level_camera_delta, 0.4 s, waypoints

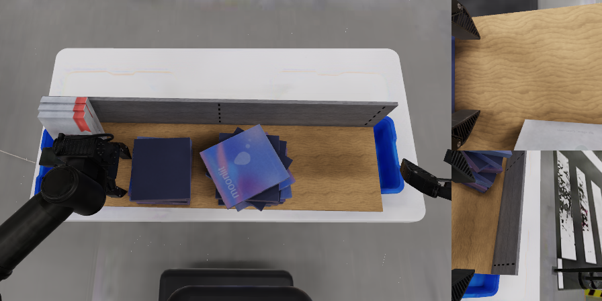R 370 618 185, -33 66 67, 94 23 23, 104. L -281 898 212, 11 99 -1, 3 1 100, 90. Camera 1002, 0 95 30, 100 0 0

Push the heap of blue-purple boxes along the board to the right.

R500500500 L509509502500499499499
